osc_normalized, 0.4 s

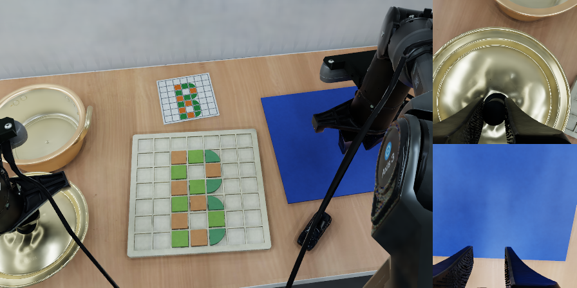R 291 -262 82, -2 1 -100, 4 -100 -1, 34. L 206 231 118, 19 8 -98, 36 -93 0, 22. Camera -31 -5 655, 51 -6 -86, -11 -99 0

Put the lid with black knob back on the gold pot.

[0.000, 0.000, 0.000, 0.000, 0.000, 0.000, 0.32, 0.337, 0.043, 0.042, -0.003, -0.002, -0.077, 0.78]
